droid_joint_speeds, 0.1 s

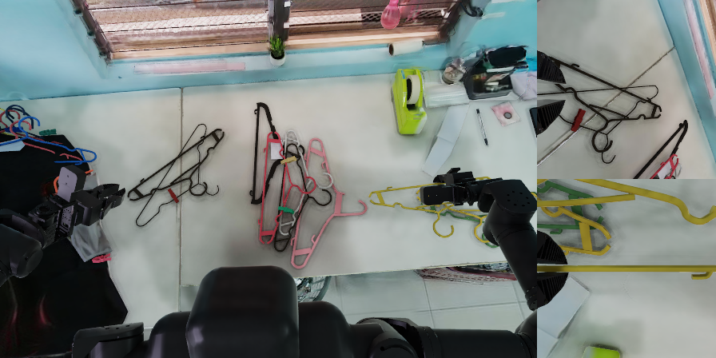R joints 67 -85 -51 -93 6 -4 43, 434 -567 75, 45 0 -89, 89 6 45, 8. L joints -16 112 -34 -123 88 15 -11, 439 352 173, 58 -41 -70, -57 -82 0, 17. Camera 25 -39 1162, 39 -2 -92, -7 -100 -1

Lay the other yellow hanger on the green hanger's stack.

[0.06, -0.17, 0.11, 1.00, -0.33, -0.41, -0.16, 1.00, 0.00, 0.00, 0.00, 0.00, 0.00, 0.00, 0.00, 0.81]
